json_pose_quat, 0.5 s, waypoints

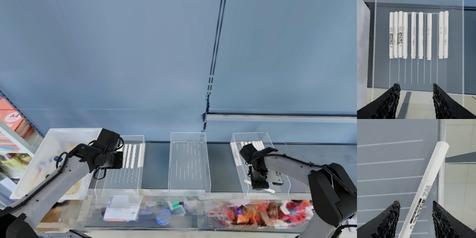R 273 -323 24, -2 -25 -97, -100 4 1, 43. L 313 319 159, 41 3 -91, 5 -100 -1, 44. Camera -67 38 890, 65 1 -76, 1 -100 -1
{"right": {"position": [0.273, -0.323, 0.024], "rotation": [0.093, 0.686, -0.717, 0.085], "gripper": 0.043}, "left": {"position": [0.313, 0.319, 0.159], "rotation": [0.008, -0.977, -0.024, -0.210], "gripper": 0.044}}

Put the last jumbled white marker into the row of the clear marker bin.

{"right": {"position": [0.274, -0.323, 0.023], "rotation": [0.091, 0.685, -0.717, 0.086], "gripper": 0.005}, "left": {"gripper": 0.045}}
